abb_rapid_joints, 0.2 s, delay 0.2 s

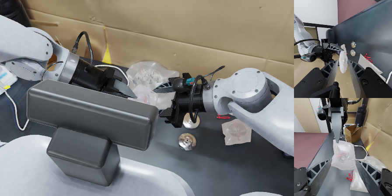R joints -37 -34 7 -104 45 5 38, 326 13 163, -2 86 -50, 100 2 0, 56. L joints -28 -37 74 -115 32 -17 28, 314 63 188, 9 -86 -49, -2 49 -87, 26. Camera -33 -76 857, 46 13 -88, 27 -96 0
T_ROB_R: MoveAbsJ [-37.4,-34.3,6.6,-103.6,44.6,5.2,38.0], vmax, fine, tool0;
T_ROB_R: g_MoveTo 55.6;
T_ROB_L: MoveAbsJ [-28.0,-37.4,73.6,-114.9,32.2,-17.1,27.6], vmax, fine, tool0;
T_ROB_L: g_MoveTo 25.6;

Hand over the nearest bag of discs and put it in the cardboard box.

T_ROB_R: MoveAbsJ [-37.3,-34.3,6.7,-103.6,44.6,5.2,38.1], vmax, fine, tool0;
T_ROB_R: g_MoveTo 15.1;
T_ROB_L: MoveAbsJ [-27.8,-37.7,73.4,-114.8,32.3,-17.0,27.4], vmax, fine, tool0;
T_ROB_L: g_MoveTo 0.0;
